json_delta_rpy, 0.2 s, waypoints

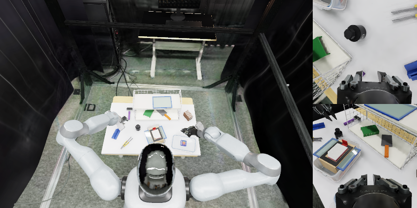R 474 -203 158, 44 53 -72, 77 -64 0, 15. L 588 259 63, 41 -18 -89, -56 72 -40, 37. Camera -140 5 1406, 57 0 -82, 1 -100 1

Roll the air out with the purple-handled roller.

{"right": {"position": {"x": 0.1, "y": 0.0, "z": 0.1}, "grip": 0.14}, "left": {"position": {"x": 17.0, "y": -1.2, "z": -1.9}, "rotation": {"roll": 7.1, "pitch": -1.8, "yaw": -7.1}, "grip": 0.37}}
